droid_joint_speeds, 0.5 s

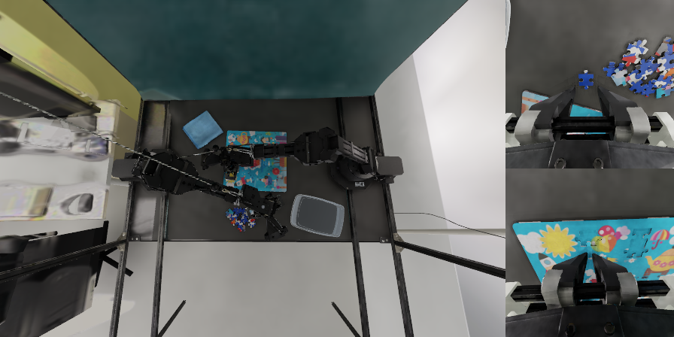R joints -1 49 -34 0 76 1, 11 92 22, 0 -2 -100, 100 -4 0, 4. L joints -20 43 -25 0 73 50, -173 -42 34, 0 1 -100, -36 93 1, 35. Camera -156 -10 807, 20 2 -98, 0 -100 -2

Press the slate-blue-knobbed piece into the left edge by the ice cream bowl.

[0.00, 0.00, 0.00, 0.00, 0.00, 0.00, 0.96, -0.15, -0.48, 0.70, 0.01, -0.22, 0.74, 0.44]
